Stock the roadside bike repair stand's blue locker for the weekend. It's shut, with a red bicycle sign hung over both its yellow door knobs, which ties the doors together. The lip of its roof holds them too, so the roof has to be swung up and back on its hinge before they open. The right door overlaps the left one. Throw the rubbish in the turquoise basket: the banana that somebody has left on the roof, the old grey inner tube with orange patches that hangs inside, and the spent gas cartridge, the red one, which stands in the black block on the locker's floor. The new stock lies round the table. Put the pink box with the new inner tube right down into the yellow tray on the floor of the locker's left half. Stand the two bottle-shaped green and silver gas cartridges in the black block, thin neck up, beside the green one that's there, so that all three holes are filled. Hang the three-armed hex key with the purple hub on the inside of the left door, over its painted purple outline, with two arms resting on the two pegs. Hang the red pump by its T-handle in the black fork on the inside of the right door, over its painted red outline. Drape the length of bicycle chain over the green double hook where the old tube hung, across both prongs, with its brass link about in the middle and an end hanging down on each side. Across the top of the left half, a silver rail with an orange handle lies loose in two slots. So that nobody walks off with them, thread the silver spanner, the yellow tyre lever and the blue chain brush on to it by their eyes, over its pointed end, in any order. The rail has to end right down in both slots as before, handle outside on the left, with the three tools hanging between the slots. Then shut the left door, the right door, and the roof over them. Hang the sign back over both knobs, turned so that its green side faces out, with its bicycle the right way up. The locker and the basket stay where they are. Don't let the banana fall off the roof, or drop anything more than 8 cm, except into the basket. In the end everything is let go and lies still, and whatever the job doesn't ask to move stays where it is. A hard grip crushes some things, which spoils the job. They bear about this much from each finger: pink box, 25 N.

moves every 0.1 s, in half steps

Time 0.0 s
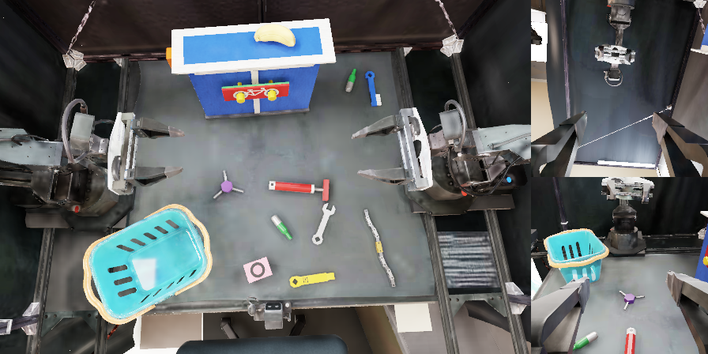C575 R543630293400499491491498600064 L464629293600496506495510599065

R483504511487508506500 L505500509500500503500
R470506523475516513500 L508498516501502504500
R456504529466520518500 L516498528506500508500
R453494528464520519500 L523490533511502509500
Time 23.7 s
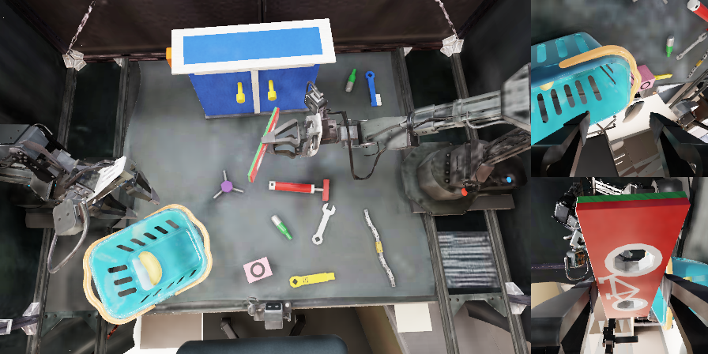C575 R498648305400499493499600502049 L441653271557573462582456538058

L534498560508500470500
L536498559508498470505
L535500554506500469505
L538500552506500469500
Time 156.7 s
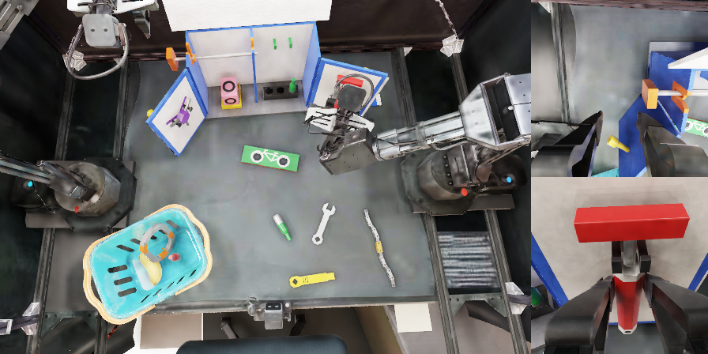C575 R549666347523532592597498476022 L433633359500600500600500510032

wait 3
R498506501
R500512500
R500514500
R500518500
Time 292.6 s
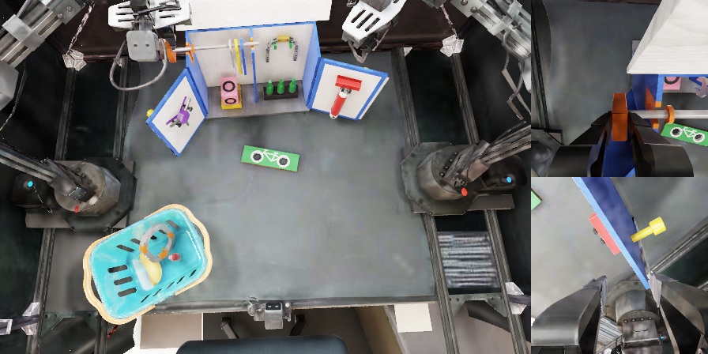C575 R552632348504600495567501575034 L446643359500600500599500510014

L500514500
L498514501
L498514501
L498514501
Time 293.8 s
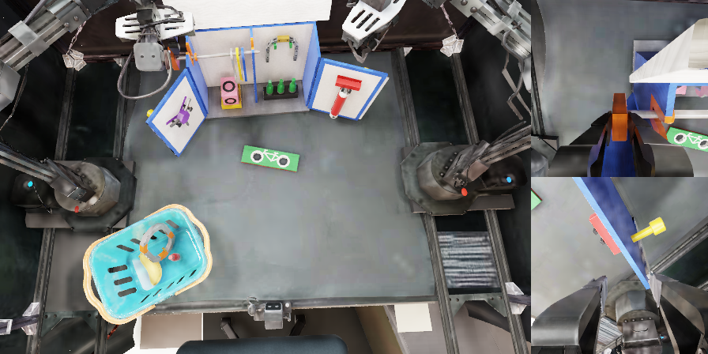C575 R552632348504600495567501575034 L446650359500600500599500510014

L498510501
L498504501
hold
hold
L500502500500500500522
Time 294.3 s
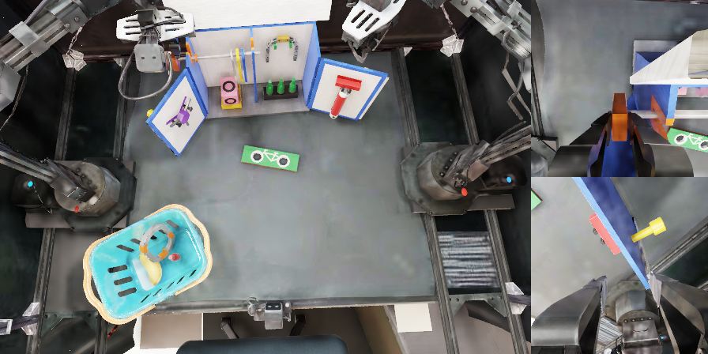C575 R552632348504600495567501575034 L446651359500600500599500510016

L500502500500500500522
L500502500500500500516
hold
hold
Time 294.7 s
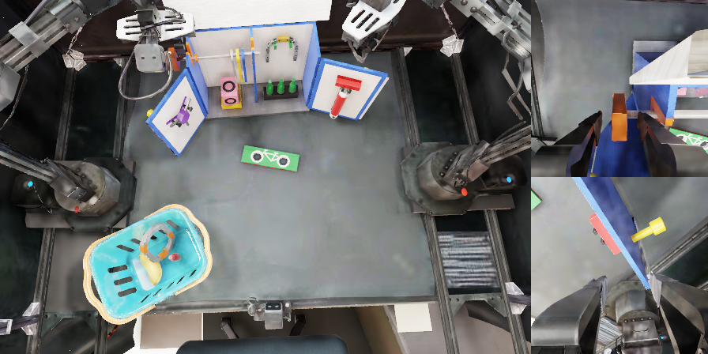C575 R552632348504600495567501575034 L446651359501600500599499510034

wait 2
L498478501
L498454501
L501436504
L503432503
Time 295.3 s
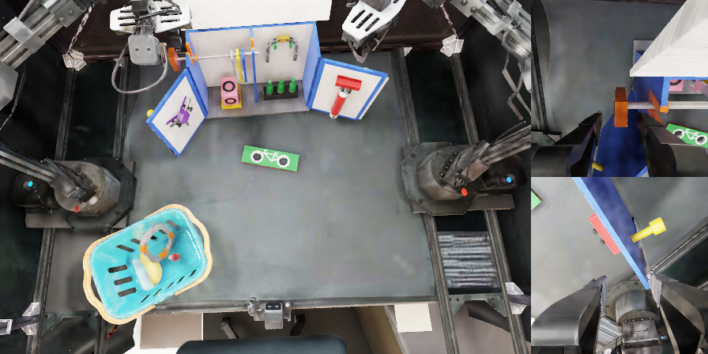C575 R552632348504600495567501575034 L445644359500600500599500510034

L504442476500508500500
L505452449500518500500
L507458437499522498500
L508470425499526498500
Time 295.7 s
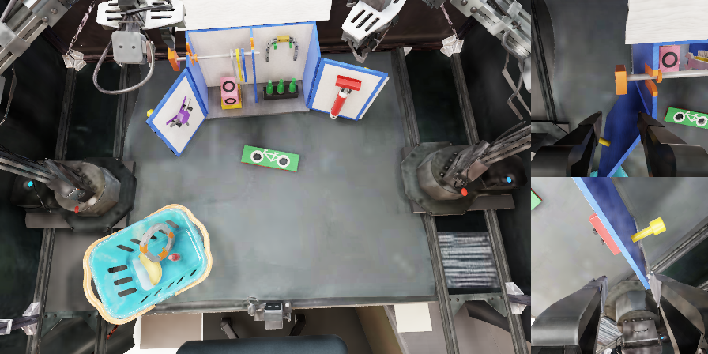C575 R551632348504600495567501575034 L445636352501600500600499502034

L505482418497526500500
L504488421498524501500
L504498421498526501500
L502506418498526501500
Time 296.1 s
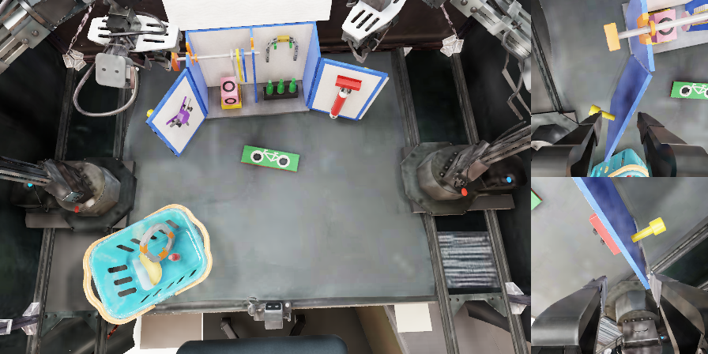C575 R551632348504600495567501575034 L446634340501600499599499489034

L503508422498524501500
L503536448497518503500
L504566471497510503500
L504560486498506501500
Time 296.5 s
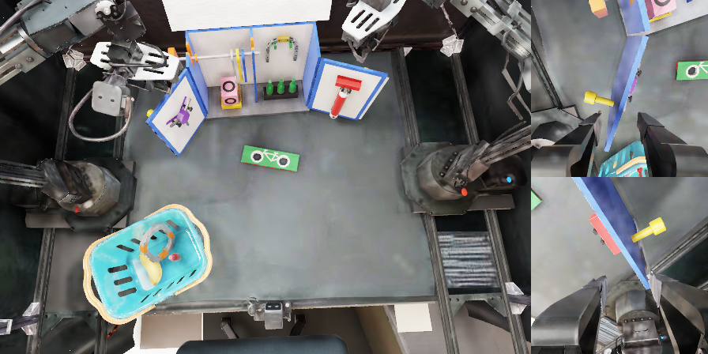C575 R551632348504600495567501575034 L445640330500600498598500478034

L505536493
L505514493
L503534495
L505558496
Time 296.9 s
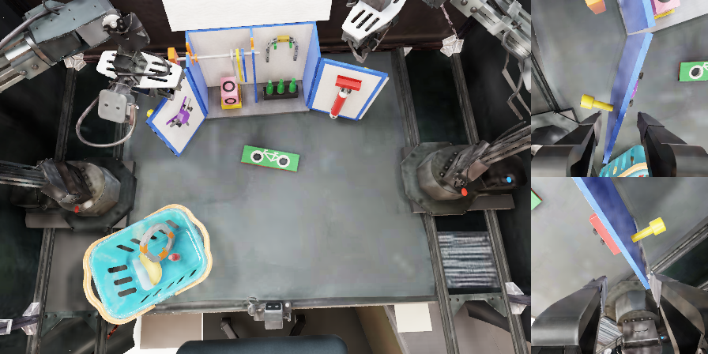C575 R551632348504600495567501575034 L445645329500600499598499478034

L506548498
L503526497
L505512496498504501485
L505508496498502501485
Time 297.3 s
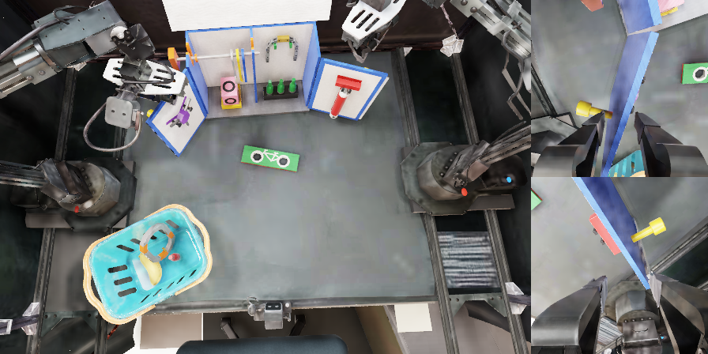C575 R551632348504600495567501575034 L445649329501600499597499477028

L505506496498502501491
L505506496
L503504497
L502504499
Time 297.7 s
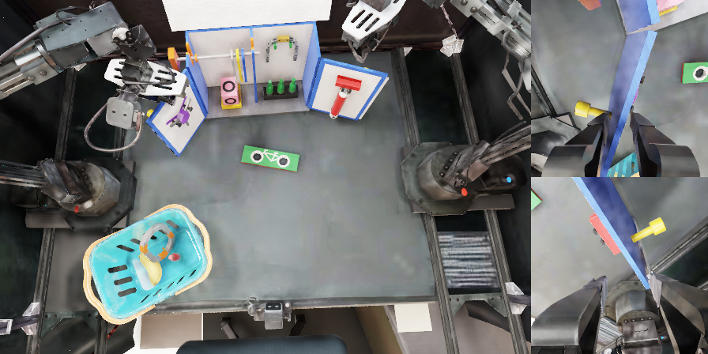C575 R551632348504600495567501575034 L446649329500600498597499477020

hold
L518502493498486501500
L533500486498470501500
L547496487499462498500
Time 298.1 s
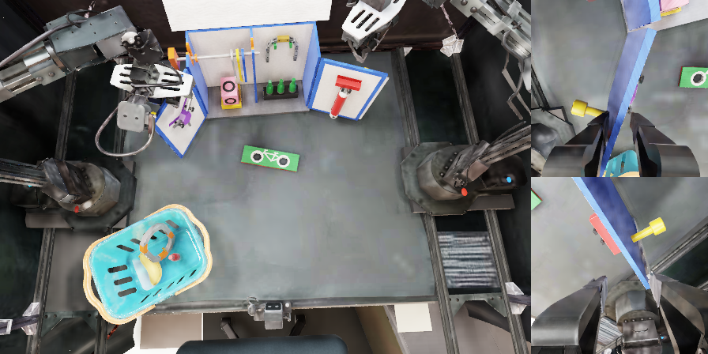C575 R551632348504600495567501575034 L448651328499600497599501485020

L549494487499460498500
L552492493499460498500
L553492498499460496500
L554492505499460496500
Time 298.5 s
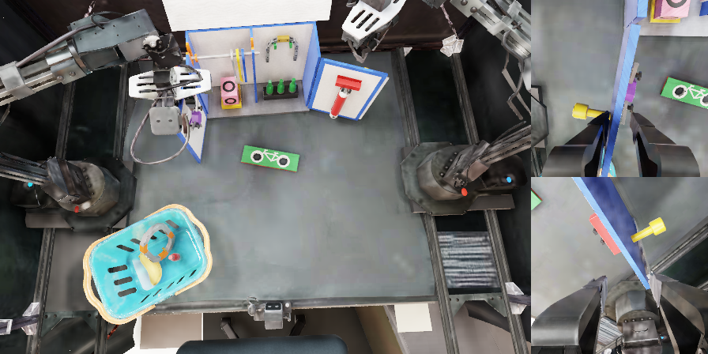C575 R551632348504600495567501575034 L457651326499600495599502514020

L555492509499460496500
L553490513500460497500
L551490517499458496500
L549488524501458494500
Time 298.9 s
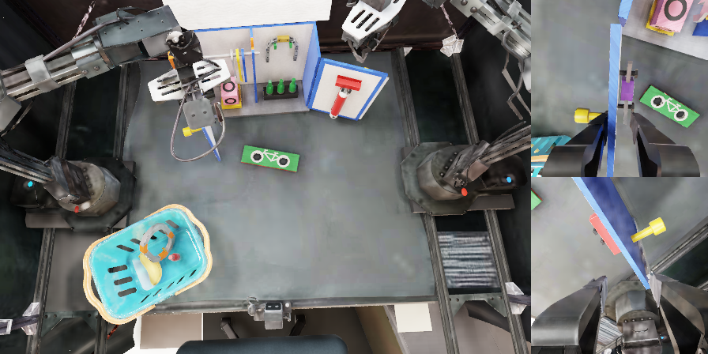C575 R551632348504600495567501575034 L464651327500600494593502536020

L546488530501458494500
R499530498 L538488533501460494500
R500558497 L534486534501464494500
R503568495 L526486531501470494500
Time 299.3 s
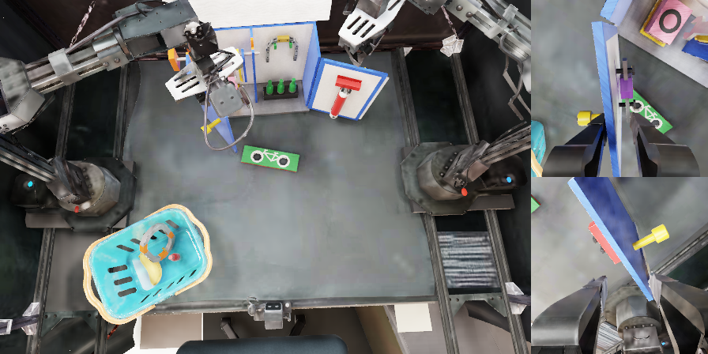C575 R551638349504600495567501574034 L471652331502600493581503559020

R505570493 L525486536501466494500
R505572493 L526486544503460495500
R503550495 L524486550503458495500
R505524493 L519484554503458495500
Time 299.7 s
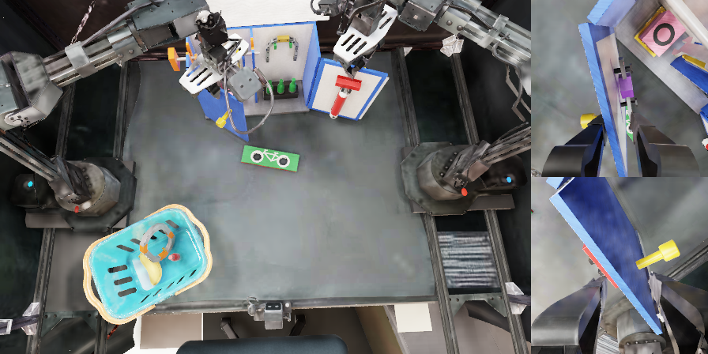C575 R551648349504600495567501574034 L476652337503600493566503575020

R505508493 L516486557502456493500
R505504493 L509486560502454493500
R505502493499500498484 L504484561502454493500
R505504493499500498484 L500484562503456495500
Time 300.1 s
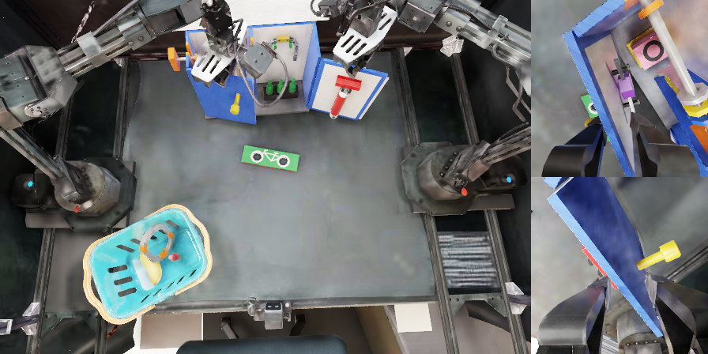C575 R551648349504600495567501574024 L478652345506600494544503590020

R498502478497516497491 L497482547503470495500
R486502462496532495500 L497482528503486495500
R480500457496536495500 L497480515503494495500
R478500458496532498500 L499480514505496496500
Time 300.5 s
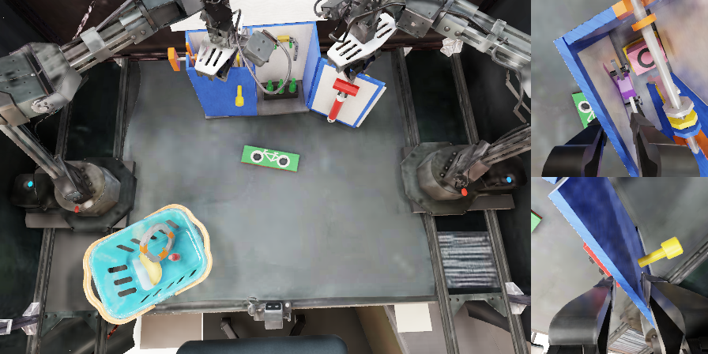C575 R549648344505600493580501560019 L477652348506600494537503593020

R479500465496526498500 L499480514505496496500
R485500479497514500500 L497482513505496493500
R486500483496510498500 L498484510503496495500
R486502486497512500500 L496484508505498496500
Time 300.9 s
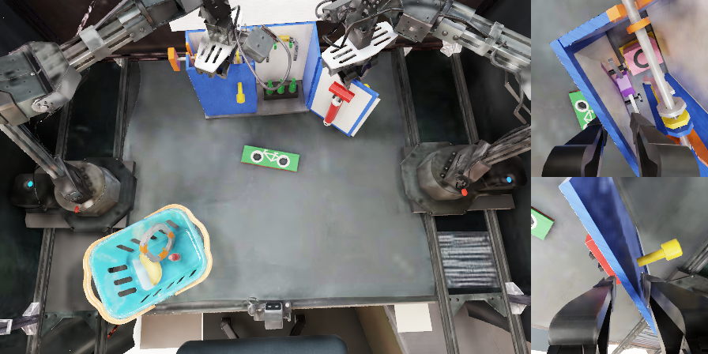C575 R548648340504599491587501550019 L478652349508600495535502593020

R483502486497514500500 L497488503
R480500485497514500500 L498490501
R480500485497512500500 L500492500
R478500487497512500500 L500496500
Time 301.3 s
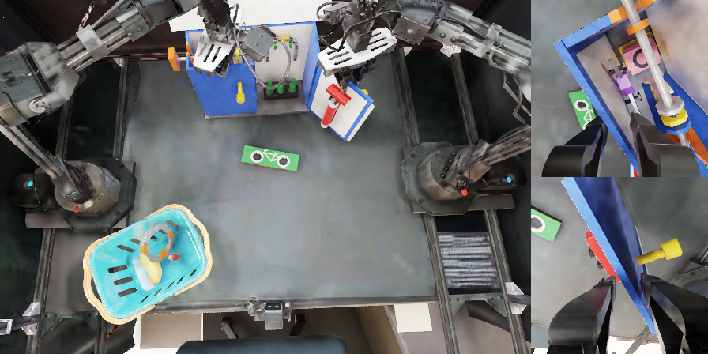C575 R546648338504599489591501542019 L477651349508600496535501594020

R482500491499506498500
R486498496
R492500499
R492500499
